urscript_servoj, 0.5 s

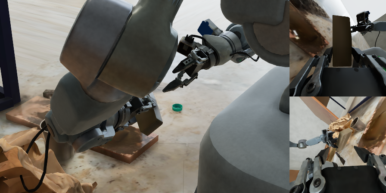R joints -73 48 -6 80 61 -12 -56, 249 -44 184, 20 97 -15, 48 -23 -85, 82. L joints 67 -40 15 -85 -54 10 46, 244 65 148, 9 -91 -40, -62 -37 69, 53. Camera -318 885 697, 51 -73 -46, -82 -57 0
servoj([-1.2764, 0.8384, -0.1125, 1.3960, 1.0573, -0.2030, -0.9830]) # right
rq_move(50) # right
servoj([1.1695, -0.6903, 0.2621, -1.4890, -0.9420, 0.1784, 0.7979]) # left
rq_move(121) # left

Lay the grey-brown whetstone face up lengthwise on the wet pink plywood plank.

servoj([-1.3371, 0.8605, -0.0523, 1.3803, 1.2496, -0.3012, -0.9849]) # right
rq_move(48) # right
servoj([1.2651, -0.8042, 0.1638, -1.4521, -1.1970, 0.2640, 0.8279]) # left
rq_move(180) # left
